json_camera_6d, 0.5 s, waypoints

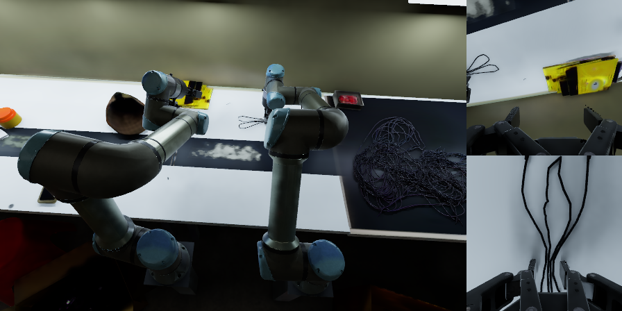R 173 -188 1385, -2 55 84, -6 83 -55, 36. L -190 -274 1144, 20 -14 97, -95 -28 16, 88. Camera 1067, 2 -55 -84
{"right": {"position": [0.173, -0.188, 1.385], "rotation": [0.998, 0.058, -0.013, -0.056, 0.833, -0.550], "gripper": 0.036}, "left": {"position": [-0.190, -0.274, 1.144], "rotation": [-0.246, 0.951, 0.187, -0.948, -0.276, 0.157], "gripper": 0.088}}

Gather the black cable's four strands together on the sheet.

{"right": {"position": [0.173, -0.185, 1.389], "rotation": [0.998, 0.058, -0.013, -0.056, 0.832, -0.552], "gripper": 0.036}, "left": {"position": [-0.190, -0.274, 1.144], "rotation": [-0.246, 0.951, 0.190, -0.948, -0.276, 0.157], "gripper": 0.088}}
